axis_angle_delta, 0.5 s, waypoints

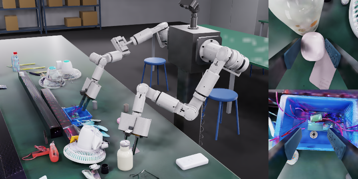R 667 -172 85, 48 6 -88, 16 -99 2, 50. L 546 373 52, 34 28 -90, 63 -77 0, 48. Camera 991 1675 880, -32 -88 -34, -94 34 0

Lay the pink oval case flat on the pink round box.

right position: 0.0 0.0 0.0; rotation: 1.00 0.06 0.02 0.1; gripper: 5.0
left position: -0.9 -16.7 -0.9; rotation: -0.04 0.09 -0.99 32.4; gripper: 4.3
